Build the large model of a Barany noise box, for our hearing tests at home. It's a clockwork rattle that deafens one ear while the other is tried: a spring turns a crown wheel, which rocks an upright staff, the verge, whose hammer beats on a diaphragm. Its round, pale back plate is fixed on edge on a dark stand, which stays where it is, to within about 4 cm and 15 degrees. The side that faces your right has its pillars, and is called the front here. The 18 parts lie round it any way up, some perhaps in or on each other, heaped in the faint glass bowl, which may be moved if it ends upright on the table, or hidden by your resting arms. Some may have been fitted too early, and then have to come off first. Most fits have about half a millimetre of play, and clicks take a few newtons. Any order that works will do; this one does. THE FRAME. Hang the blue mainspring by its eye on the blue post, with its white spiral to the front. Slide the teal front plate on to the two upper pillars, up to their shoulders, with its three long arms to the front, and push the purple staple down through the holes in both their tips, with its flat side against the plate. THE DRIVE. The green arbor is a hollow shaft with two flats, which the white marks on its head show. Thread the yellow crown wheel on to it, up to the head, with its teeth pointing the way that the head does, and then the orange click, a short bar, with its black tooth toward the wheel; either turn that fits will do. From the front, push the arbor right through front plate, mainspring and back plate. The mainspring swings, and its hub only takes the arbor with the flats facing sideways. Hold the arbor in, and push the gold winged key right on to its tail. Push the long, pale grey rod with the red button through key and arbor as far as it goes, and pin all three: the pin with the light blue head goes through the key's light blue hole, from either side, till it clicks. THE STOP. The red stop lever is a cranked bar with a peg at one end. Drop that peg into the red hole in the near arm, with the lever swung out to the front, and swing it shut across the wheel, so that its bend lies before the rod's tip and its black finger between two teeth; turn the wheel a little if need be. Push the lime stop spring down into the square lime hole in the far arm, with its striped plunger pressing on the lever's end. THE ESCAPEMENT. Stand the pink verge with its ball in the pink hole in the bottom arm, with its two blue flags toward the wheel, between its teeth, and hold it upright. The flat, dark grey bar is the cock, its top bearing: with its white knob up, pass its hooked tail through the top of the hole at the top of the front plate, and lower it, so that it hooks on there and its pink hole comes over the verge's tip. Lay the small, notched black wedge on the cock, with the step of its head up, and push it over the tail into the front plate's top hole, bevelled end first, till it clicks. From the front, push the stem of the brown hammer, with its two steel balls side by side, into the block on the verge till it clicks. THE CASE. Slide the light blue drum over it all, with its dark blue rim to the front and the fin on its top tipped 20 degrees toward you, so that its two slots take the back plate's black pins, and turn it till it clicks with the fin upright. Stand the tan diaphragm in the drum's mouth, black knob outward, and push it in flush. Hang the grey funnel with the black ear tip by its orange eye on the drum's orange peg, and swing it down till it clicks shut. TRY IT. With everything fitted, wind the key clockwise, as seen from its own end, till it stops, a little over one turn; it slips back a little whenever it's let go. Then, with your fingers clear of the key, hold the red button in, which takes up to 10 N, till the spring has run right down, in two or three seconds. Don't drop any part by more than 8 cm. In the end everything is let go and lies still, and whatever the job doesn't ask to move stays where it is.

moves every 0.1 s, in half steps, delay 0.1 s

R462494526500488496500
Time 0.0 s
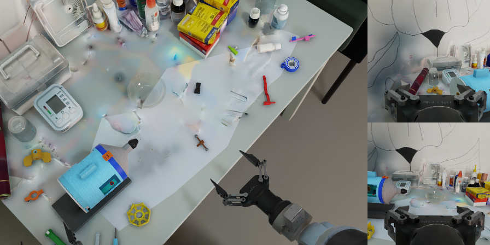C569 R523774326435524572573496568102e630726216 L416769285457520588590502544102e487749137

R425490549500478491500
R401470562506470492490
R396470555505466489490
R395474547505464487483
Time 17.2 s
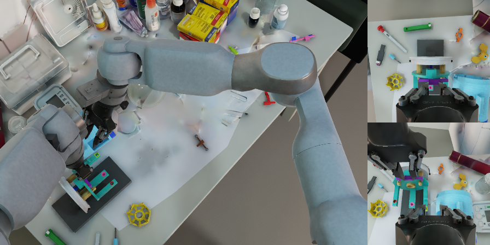C569 R439779336462586467433498574031e551696347 L437774320495600497432499573021e429638251

R486538470 L506454496501502498490
R497514489e497514496 L505444496504502497490
L479446471516500481490
L453452447529500465490
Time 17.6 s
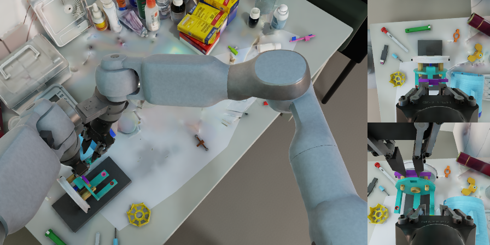C569 R437784332461586466431498573031e550700346 L436763320500600503433498574021e427634243

L458476450518496478490
L498498472502500492490e491492473
L521500495e512492508
L503500495
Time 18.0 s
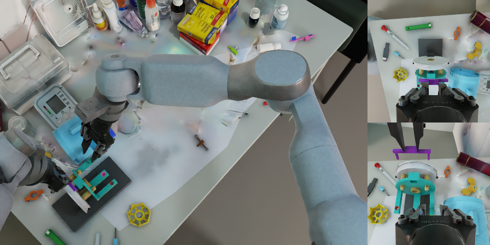C569 R437784332461586466432498573031e550701346 L431760314510599511432499573021e418632229

hold
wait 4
R493514492
R488526487
R489530483
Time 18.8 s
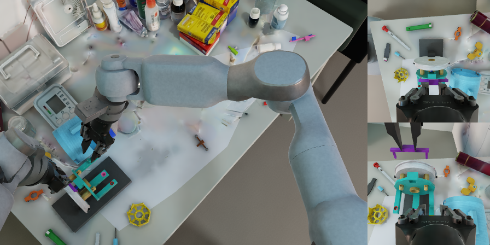C569 R436786332461586466432498573031e550701346 L431760313510599511432499573021e418631230

R492520489
R493518492
R492516494
R494516490
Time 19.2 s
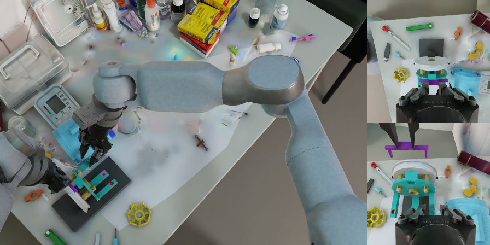C569 R435790330461586466432499573031e547704345 L431760313510599511432499573021e418631230

R493516492
R496510494
R496510494
R494512495
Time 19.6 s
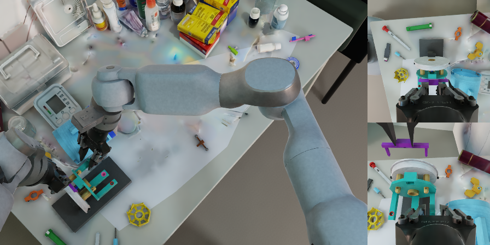C569 R434792329461586466432498573031e546705344 L431760313510599511432499573021e418631230

R495512493
R498508495500500500469
R499502497500500500469e497490501
R501502498500498500479e497490501
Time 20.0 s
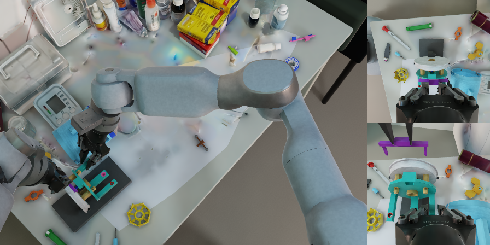C569 R433794328461586466433499574011e545706344 L431760313510599511432499573021e418631230

R500500500502498501490
R498500499500500500490
R498500499500500500490
hold
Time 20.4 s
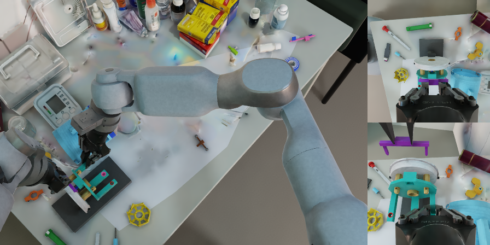C569 R433793328461586466432499573011e546705344 L431760313510599511432499573021e418631230

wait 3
R504500502
R506500505
R512500511
R517500515
R521500520
R521500520
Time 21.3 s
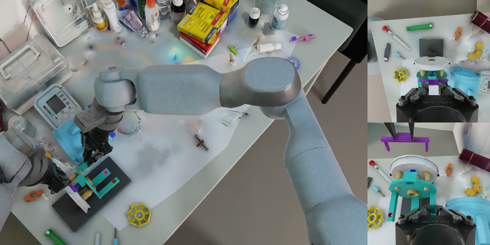C569 R435794330461585466432498573011e548704345 L431760313510599511432499573021e418631230

R532500530
R540498536
R558496536
R567496527
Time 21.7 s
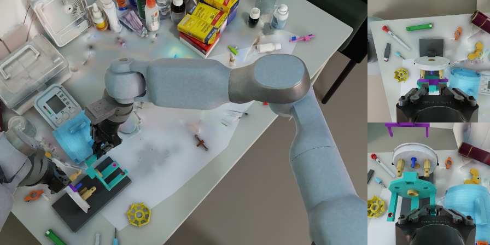C569 R442794336461586466432498573011e553704346 L431760313510599511432499573021e418631230

R569496519497500501490
R570494504
R573496493497502501490
R576498483e584504498
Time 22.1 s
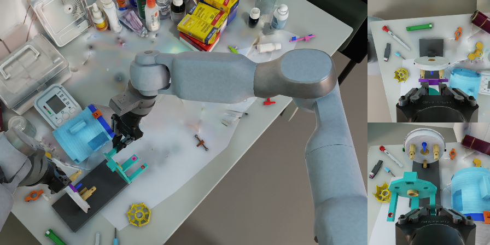C569 R457793339460585465433498574011e567702347 L431760313510599511432499573021e418631230

R548498489e554508496
R545500482496500503490
R554502478
R574510477
